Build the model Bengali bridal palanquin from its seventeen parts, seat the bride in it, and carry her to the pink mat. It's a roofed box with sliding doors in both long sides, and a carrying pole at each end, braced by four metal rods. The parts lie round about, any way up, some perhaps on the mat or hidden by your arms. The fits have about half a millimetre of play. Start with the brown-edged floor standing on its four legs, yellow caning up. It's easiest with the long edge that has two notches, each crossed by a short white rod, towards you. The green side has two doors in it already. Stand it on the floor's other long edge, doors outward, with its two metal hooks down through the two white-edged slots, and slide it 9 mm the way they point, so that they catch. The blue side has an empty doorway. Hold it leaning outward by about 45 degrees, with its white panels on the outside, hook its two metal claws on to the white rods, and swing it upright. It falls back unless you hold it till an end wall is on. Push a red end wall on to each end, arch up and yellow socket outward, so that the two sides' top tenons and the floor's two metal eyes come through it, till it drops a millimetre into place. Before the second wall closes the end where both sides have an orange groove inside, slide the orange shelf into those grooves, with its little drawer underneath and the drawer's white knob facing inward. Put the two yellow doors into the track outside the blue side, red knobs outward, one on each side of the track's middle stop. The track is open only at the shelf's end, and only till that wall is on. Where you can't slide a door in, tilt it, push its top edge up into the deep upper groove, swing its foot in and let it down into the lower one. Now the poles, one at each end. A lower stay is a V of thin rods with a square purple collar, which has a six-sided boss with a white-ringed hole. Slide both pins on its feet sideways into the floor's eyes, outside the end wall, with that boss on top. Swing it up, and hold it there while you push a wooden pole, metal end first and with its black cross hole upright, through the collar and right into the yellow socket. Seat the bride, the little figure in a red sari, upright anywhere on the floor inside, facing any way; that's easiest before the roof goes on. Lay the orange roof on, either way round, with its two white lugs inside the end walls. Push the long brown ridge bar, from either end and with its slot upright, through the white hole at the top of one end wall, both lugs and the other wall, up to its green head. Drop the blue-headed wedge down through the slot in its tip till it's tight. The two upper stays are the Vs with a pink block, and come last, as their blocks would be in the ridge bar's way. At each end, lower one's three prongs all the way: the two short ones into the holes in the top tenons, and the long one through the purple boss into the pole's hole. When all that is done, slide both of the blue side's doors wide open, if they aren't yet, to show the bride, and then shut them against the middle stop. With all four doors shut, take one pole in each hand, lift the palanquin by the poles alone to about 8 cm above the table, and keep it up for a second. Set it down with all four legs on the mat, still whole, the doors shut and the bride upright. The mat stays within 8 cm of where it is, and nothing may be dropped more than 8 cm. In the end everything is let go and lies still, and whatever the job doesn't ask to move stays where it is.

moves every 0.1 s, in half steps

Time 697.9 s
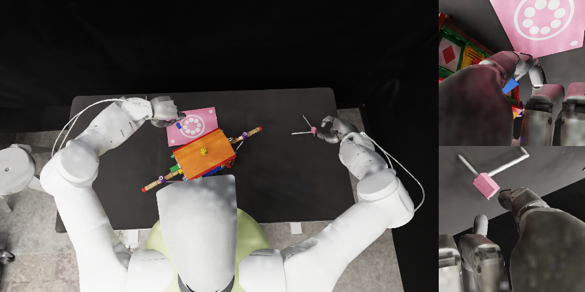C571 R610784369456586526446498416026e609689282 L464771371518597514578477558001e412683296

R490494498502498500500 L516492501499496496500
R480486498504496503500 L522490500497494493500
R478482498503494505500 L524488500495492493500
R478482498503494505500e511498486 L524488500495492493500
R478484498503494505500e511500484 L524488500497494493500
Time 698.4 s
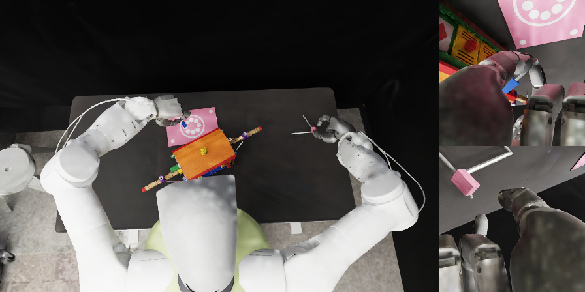C571 R605781368453584525450498413026e610687280 L469769371523597513573475563001e412682296

R480484498505494505500 L524488500497494493500
R478482500505494505500 L524488500495492493500
R486488501 L516492501497496495500
R486488500504496503500 L516492501499496496500
R480484498503494505500 L522492500497494495500
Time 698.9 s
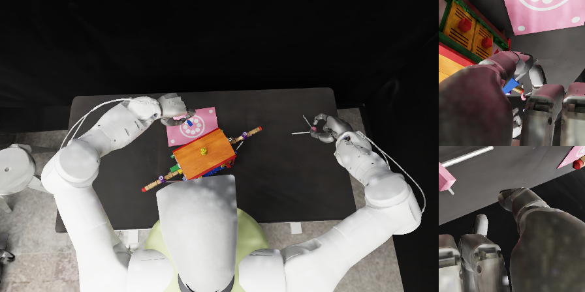C571 R599777368448581526454499411026e611686278 L475766371527596511568473568001e413682297

R478482500505494505500 L525492498495492495500
R478484498505494505500 L525490498495492493500
R478484498503494505500 L524490500497494493500
R478482500503494505500 L524492500497494493500
R478482500505494505500 L524492500495492493500
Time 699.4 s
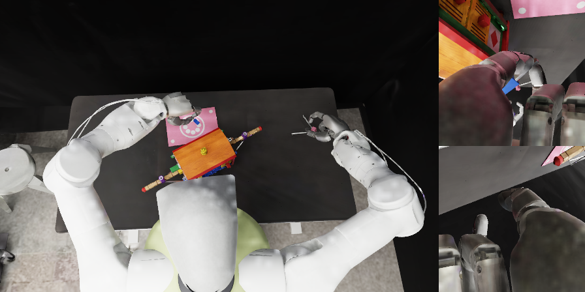C571 R593773368443578526459500409026e612685277 L481763371532594509561472574001e414682297

R486488500504496503500e508506487 L516494499497496495500
R486488500504496503500e511506486 L516496499499496496500
R482486497503496505500 L520496500497494493500
R478484498503494505500 L524494500495494493500
R478484500503494505500 L525494498495492495500
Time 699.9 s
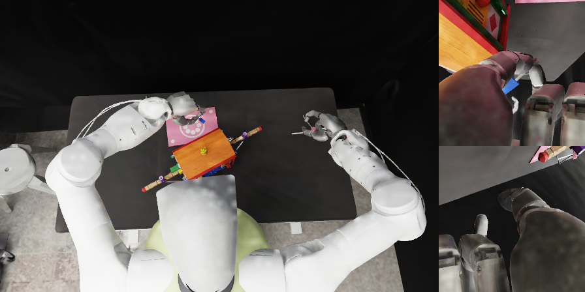C571 R588769368439575525464502407026e613685275 L487762370537593508556471578001e414682298

R476482498505494505500 L525494498497492493500
R476482498505494505500 L524492500497494493500
R478482500505494505500 L524494500495494493500
R486488500504496503500 L516496499497496495500
R486488500504496503500e508508489 L516498499497496495500
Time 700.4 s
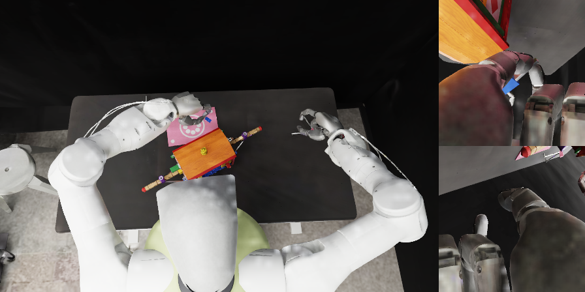C571 R583766367435572525468504405026e614685274 L492760370541591507550471582001e415683298

R482484501503494505500e508510489 L522496500497492495500
R480484498503494505500 L525496498495492493500
R478484498503494505500 L525496498495494493500
R478484498505494505500 L524496500497494493500
R476484498505494505500 L525496498497492493500
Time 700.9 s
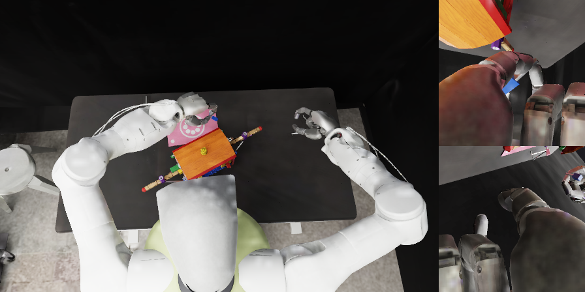C571 R577762367431568523473506404026e615686272 L498759370546589507542471586001e417684299

R478482500503494505500 L525496498495492493500
R486486501 L516496499497496495500
R484488499504496503500e506510491 L516498501497496495500
R480486498505494505500e508512489 L522498500497494495500
R480486497503494507500 L525498498497494495500
